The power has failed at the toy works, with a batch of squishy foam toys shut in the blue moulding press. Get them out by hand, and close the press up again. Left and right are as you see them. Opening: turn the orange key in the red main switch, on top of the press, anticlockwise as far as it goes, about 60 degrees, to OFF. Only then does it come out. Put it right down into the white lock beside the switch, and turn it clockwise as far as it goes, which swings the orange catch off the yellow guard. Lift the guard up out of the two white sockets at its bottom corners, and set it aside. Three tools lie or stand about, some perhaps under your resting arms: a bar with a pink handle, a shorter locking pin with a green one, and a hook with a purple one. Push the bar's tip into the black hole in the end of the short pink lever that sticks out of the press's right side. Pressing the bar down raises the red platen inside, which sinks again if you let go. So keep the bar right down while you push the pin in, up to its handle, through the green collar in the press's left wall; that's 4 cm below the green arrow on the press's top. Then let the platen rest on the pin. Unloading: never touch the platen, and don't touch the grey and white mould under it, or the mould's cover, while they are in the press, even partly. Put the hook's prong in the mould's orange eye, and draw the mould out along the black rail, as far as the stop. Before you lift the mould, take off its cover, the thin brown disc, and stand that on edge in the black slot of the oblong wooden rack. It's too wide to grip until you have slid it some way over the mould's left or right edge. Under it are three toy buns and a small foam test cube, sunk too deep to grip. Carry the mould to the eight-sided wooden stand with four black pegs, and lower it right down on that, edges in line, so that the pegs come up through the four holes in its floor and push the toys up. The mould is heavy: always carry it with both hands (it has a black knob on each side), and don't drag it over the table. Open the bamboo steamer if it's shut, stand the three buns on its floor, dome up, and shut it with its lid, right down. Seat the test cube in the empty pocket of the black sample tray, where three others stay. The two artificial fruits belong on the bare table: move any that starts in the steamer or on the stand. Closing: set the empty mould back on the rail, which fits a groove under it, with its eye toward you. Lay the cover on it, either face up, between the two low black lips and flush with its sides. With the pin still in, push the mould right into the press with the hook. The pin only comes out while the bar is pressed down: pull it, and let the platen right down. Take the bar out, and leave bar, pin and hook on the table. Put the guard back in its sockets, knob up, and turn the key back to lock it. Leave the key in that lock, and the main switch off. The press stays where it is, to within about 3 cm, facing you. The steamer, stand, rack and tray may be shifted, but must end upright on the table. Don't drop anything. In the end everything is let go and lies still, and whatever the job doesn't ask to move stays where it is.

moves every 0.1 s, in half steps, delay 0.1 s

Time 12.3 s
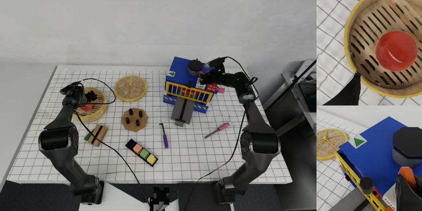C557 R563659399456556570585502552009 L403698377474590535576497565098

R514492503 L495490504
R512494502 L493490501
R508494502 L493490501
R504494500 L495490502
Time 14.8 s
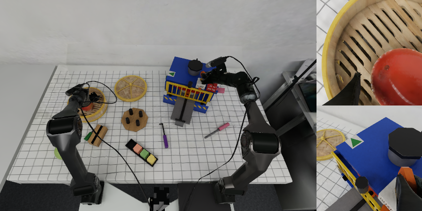C557 R564658399457555571586501551009 L398714384473590534576498566098

hold
hold
hold
L500500500502500501460
L500500500502500501460
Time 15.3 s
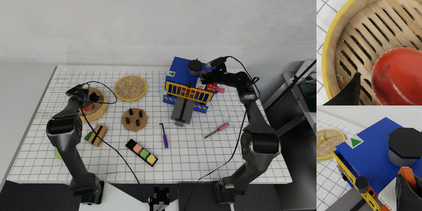C557 R564658399457555571586501551009 L398714384472590534576498566084

L500500500502500501467
L500498500500500500477
L500498500500500500478
L500498500500500500478
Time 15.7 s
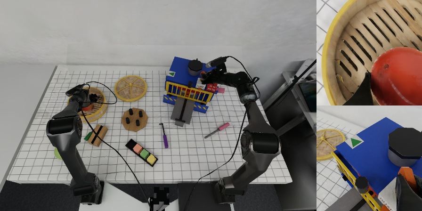C557 R564658399457555571586501551009 L398714384472590534575498566073

L500498500500500500479
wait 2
L500464500
L501432498
L485404485
L473390474
L440414442
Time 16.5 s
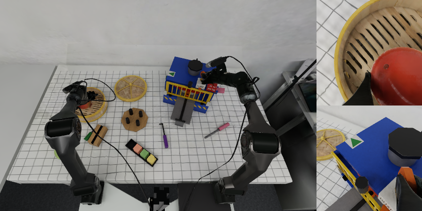C557 R564658399457555571586501551009 L394701381471590534575499566073

L415440417
L400482403
L400512398498504499490
L409546407501508498490
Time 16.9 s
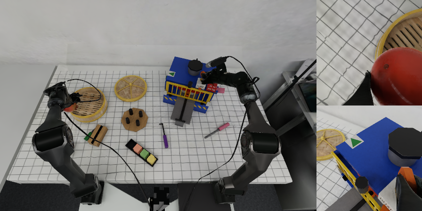C557 R564658399457555571586501551009 L379697366472590532575500566073

L416564418503510499490
L437574443504510500490
L455574461505508503490
L474566484505504503490
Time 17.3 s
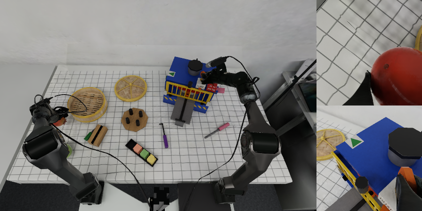C557 R564658399457555571586501551009 L367709353474590534578499563073

L488562498
L495556506
L498554508
L499536506
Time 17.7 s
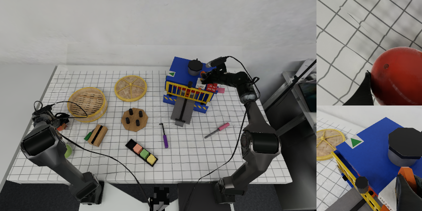C557 R564658399457555571586501551009 L366719353474590535578499562073

L500518504
L500506504
L500504504
L500504504
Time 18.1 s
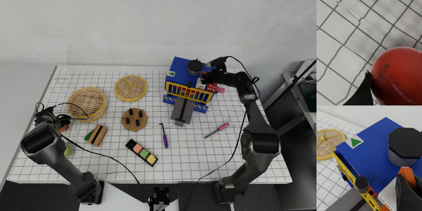C557 R564658399457555571586501551009 L366721353474590535578499562073

L501504503
L501504503
hold
hold
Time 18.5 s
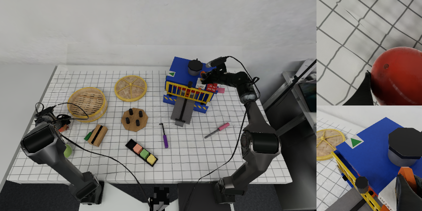C557 R564658399457555571586501551009 L366721353474590536578498562073

hold
hold
L501500498498502499527
L500500500498500499527
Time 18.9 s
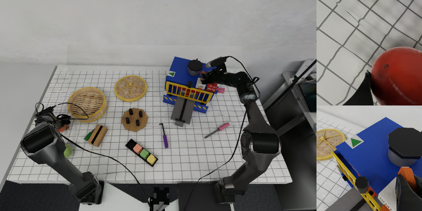C557 R564658399457555571586501551009 L366721353474590536578498562080

L500500500498500499519
hold
hold
hold
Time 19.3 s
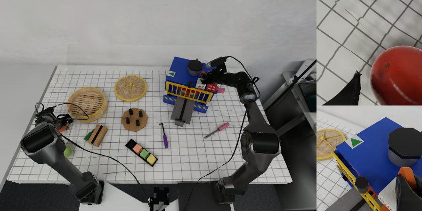C557 R564658399457555571586501551009 L366721353474590535578498562099

hold
hold
hold
L512464486
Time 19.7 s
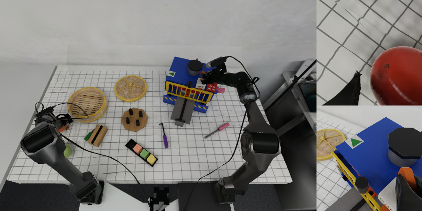C557 R564658399457555571586501551009 L366721353474590535578498562099

L521428473
L552400464500516500500
L579394460498530499500
L616416464494554499500
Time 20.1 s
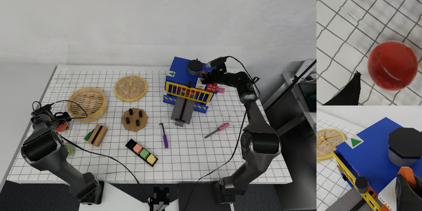C557 R564658399457555571586501551009 L371707349476590537582499558099

L642436470490570497500
L659472477490582497500
L663500477490584497500
L661536478491584495500
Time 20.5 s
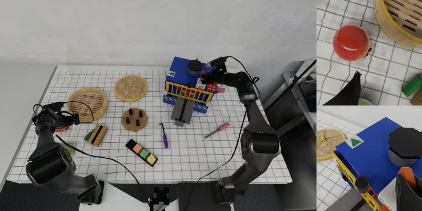C557 R564658399457555571586501551009 L394699346492592539598500519099

L656558478493584496500
L632562481495572497500
L608556487498558499500
L561532496502534501500
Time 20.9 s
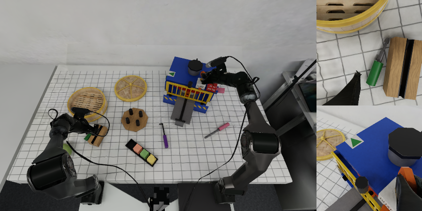C557 R564658399457555571586501551009 L416708344510594533597498476099

L530516500503514499500
L511508501
L504506500
L503506499
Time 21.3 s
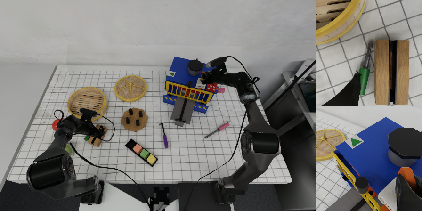C557 R564658399457555571586501551009 L419709344512594533595498470099

L504506497
L504506497
L503504499
hold
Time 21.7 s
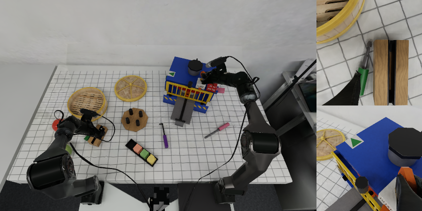C557 R564658399457555571586501551009 L420710344513593533595498470099

hold
hold
L502518505500500500478
L502534513500502500478
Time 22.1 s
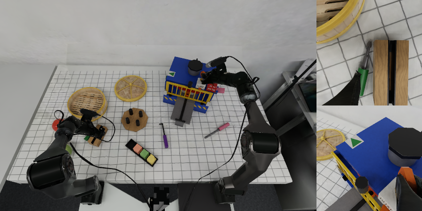C557 R564658399457555571586501551009 L420711344513593533596498471088

L504546518500502500489
L507550522
L507550522
L505548521
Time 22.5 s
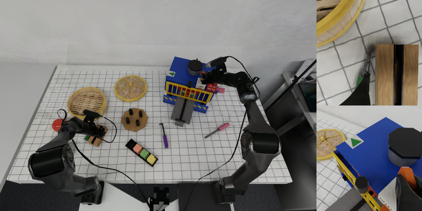C557 R564658399457555571586501551009 L421720348513594533595497470077

L504530513
L503512508
L503502504
hold
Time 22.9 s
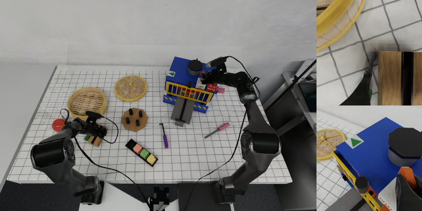C557 R564658399457555571586501551009 L421723349513593533595497470077

hold
L503500499500502500460
L502500501500500500460
L502500501500500500460
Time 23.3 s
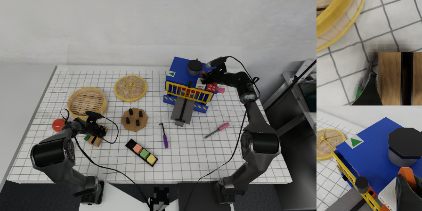C557 R564658399457555571586501551009 L421723349513593533595497470056

L500500500500500500460
L500500500500500500460
L500500500500500500460
hold
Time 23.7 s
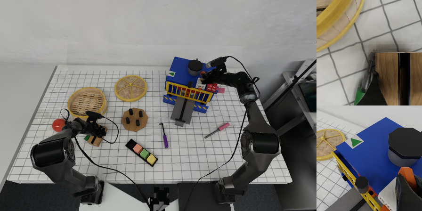C557 R564658399457555571586501551009 L421723349513593533595497470056

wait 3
L513488484500488500490
L526476471500476500490
L540480453500464500490
L542484450502456501490
L528500467504464502490
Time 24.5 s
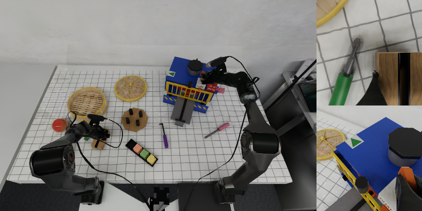C557 R564658399457555571586501551009 L428722340508594532599496486056

L515512485506474501490
L504506500508486502490
L500504500504494502490
L497502496
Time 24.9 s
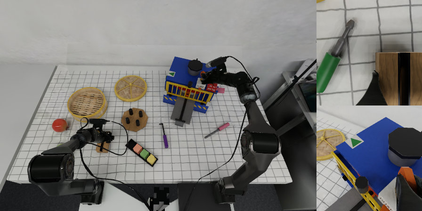C557 R564658399457555571586501551009 L430723339504593535600498497056

L497502496
L497502496
L497502496
L497502496
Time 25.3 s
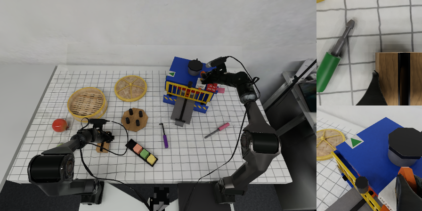C557 R564658399457555571586501551009 L430723339503593535600498497056

L497502496
L497502496
L497502496
L499502497
hold
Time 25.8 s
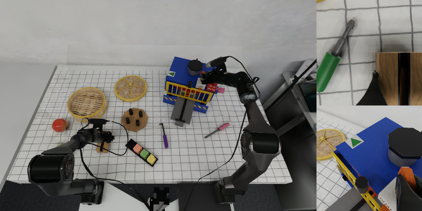C557 R564658399457555571586501551009 L430723339503593535600498497056

L499502497
L499502497500500500521
L499502497500500500521
L501502498500500500517
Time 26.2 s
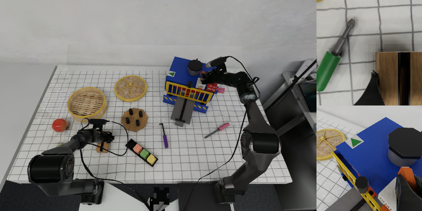C557 R564658399457555571586501551009 L430724337503594534600498497074

L501494507
L502494510
L500494509
L500494509
L500458496
L502424483
